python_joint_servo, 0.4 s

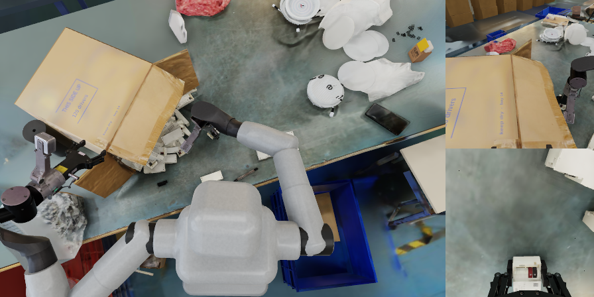R joints 77 -9 -104 -50 -4 16 73, 458 67 21, 9 -8 -99, 69 72 1, 37. L joints 79 44 -110 -122 -65 51 -59, 263 423 397, 75 -35 -56, -42 -91 1, 71. Camera -5 6 1259, 30 1 -95, 1 -100 -1
right.servo_j([1.346, -0.151, -1.817, -0.881, -0.077, 0.281, 1.275])
right.gripper.move(0.037)
left.servo_j([1.373, 0.766, -1.912, -2.132, -1.142, 0.896, -1.034])
left.gripper.move(0.071)

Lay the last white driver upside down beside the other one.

right.servo_j([1.419, 0.153, -1.712, -1.286, 0.152, 0.381, 1.162])
right.gripper.move(0.030)
